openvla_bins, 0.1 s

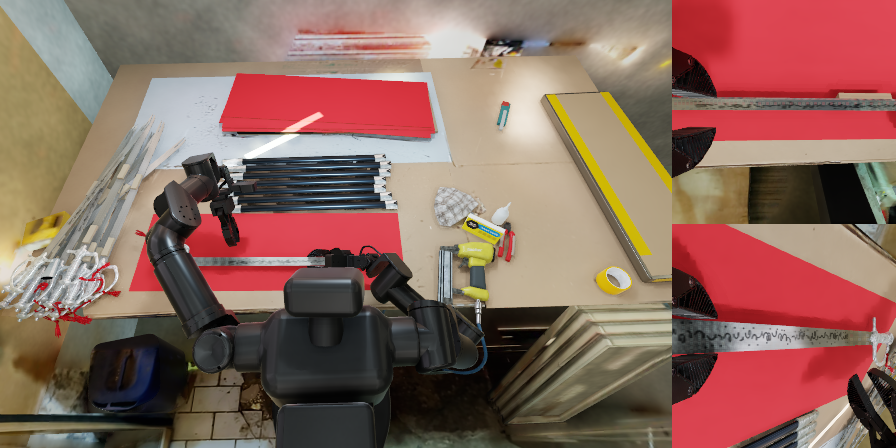R -87 134 1248, -79 6 61, 0 -100 9, 31. L -356 59 1212, 18 92 34, 0 35 -94, 27. Camera 1169, 0 -52 -85

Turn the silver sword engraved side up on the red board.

128 128 130 117 128 129 0 120 122 118 138 129 128 67
